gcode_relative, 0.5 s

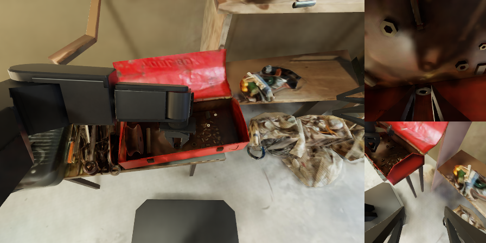R 459 -369 1041, 44 63 -64, 83 -56 0, 56. L 417 41 874, -36 4 -93, -6 -100 -2, 23. Base. Camera 217 24 1367, 50 0 -87, 1 -100 0

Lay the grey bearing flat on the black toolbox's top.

T1 G91 G1 X0.0 Y0.0 Z0.0 A0.0 B0.0 C0.0 S55.6
T2 G91 G1 X17.7 Y-3.2 Z35.5 A-0.5 B-1.6 C-0.5 S0.0
